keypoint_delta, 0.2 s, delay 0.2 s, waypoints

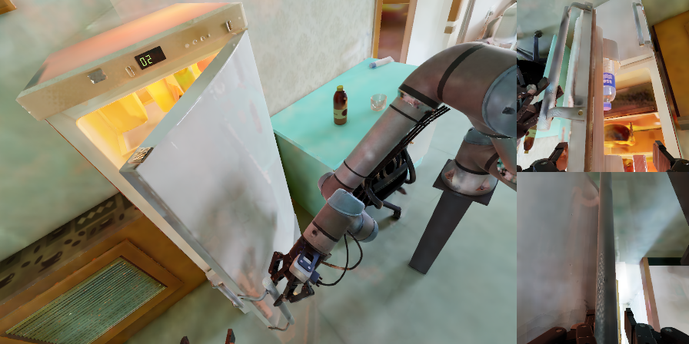R -122 636 199, -72 50 -48, 55 0 -83, 34. L -229 505 95, -6 51 86, -100 0 -7, 87. Camera 808, -18 68 71, 97 25 0

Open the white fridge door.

R531495501508500482508500494 L500501500500499500500499500
